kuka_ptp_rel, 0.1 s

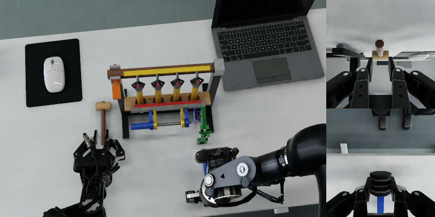R joints 82 -4 -31 91 -8 -1 -43, 244 -84 44, 0 -1 -100, -2 100 -1, 36. L joints -32 11 -3 -62 105 25 38, 446 193 36, 87 -5 -50, 6 100 1, 29. Camera 93 54 1212, 33 -3 -94, -9 -100 0

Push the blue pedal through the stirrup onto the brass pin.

R: PTP_REL {A1 1.73, A2 1.36, A3 -2.16, A4 -0.58, A5 2.03, A6 0.09, A7 1.96}
R: GRIP(0.0)
L: GRIP(29.5)
